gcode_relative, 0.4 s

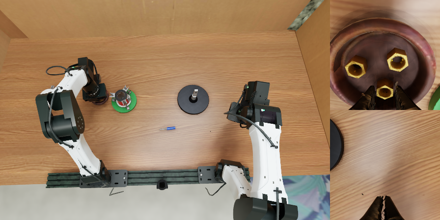R 223 -304 174, 31 -10 -95, -34 -94 -1, 0. L 372 298 22, -1 1 -100, 17 -99 -1, 22. Camera 4 -19 907, 32 0 -95, -3 -100 -1

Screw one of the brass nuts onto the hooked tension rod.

T2 G91 G1 X0.0 Y0.0 Z0.0 A0.0 B0.0 C0.0 S23.0
